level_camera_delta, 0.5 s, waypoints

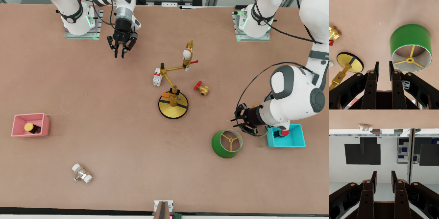R -214 814 565, -7 12 -99, 100 0 -7, 29. L 307 872 253, -36 93 7, 36 21 -91, 24. Camera 1027, 0 94 34, 100 0 0

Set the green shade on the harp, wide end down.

R500500500500499500501 L488538482501496495501
